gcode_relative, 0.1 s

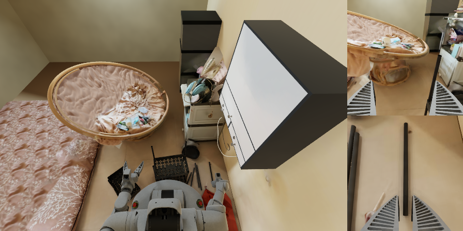R 401 -456 40, 34 0 -94, 0 -100 0, 27. L 402 253 551, 92 0 -39, 0 -100 0, 119. Camera -63 -28 1652, 65 -1 -76, -1 -100 1

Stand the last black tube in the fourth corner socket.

T1 G91 G1 X-0.4 Y0.2 Z-5.9 A0.0 B0.0 C0.0 S27.2
